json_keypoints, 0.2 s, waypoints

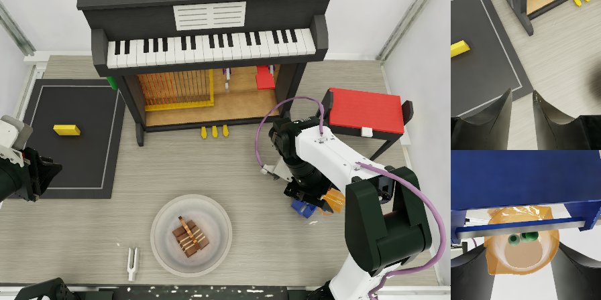R 237 -318 79, -19 -47 -86, 85 -52 10, 56. L 258 289 247, 79 -36 -50, -41 -91 0, 26. Camera 12 -44 826, 43 -2 -90, 0 -100 2
{"right": {"points": [259.8, -260.9, 182.6, 205.3, -298.3, 75.5, 269.3, -337.6, 83.3]}, "left": {"points": [163.4, 331.8, 307.2, 248.6, 268.2, 247.2, 267.5, 309.9, 247.3]}}

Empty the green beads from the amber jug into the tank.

{"right": {"points": [262.8, -258.6, 188.2, 221.9, -313.2, 88.0, 251.8, -330.6, 91.3]}, "left": {"points": [163.3, 331.8, 307.2, 248.6, 268.1, 247.2, 267.6, 309.9, 247.4]}}
